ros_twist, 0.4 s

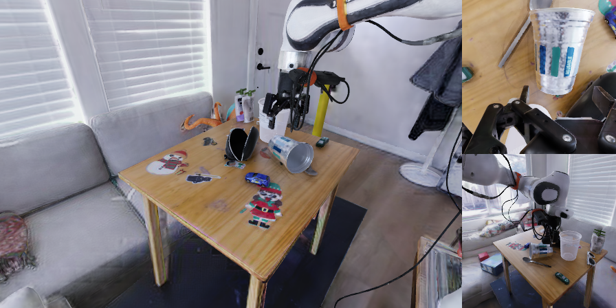R 569 -102 95, -3 16 -99, 52 85 12, 88. Camera 314 556 410, 48 -71 -51, -82 -57 1

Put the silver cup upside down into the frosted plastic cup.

twist: {linear: {x: -0.008, y: 0.017, z: -0.082}, angular: {x: 0.00, y: 0.00, z: -0.05}}
gripper: {position: 0.088}
